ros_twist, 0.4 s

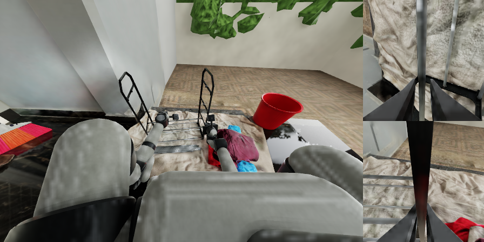R 584 -117 206, 93 12 -33, 14 -99 5, 11. L 631 201 176, 48 6 -88, -87 -13 -48, 19. Base. Camera 62 61 758, 70 1 -71, 2 -100 1

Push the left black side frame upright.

right_twist: {linear: {x: -0.001, y: 0.010, z: -0.002}, angular: {x: -0.04, y: 0.00, z: 0.00}}
right_gripper: {position: 0.000}
left_twist: {linear: {x: -0.067, y: -0.008, z: 0.110}, angular: {x: 0.00, y: -0.15, z: -0.01}}
left_gripper: {position: 0.020}
cmd_vel: {linear: {x: 0.000, y: 0.000}, angular: {z: 0.000}}
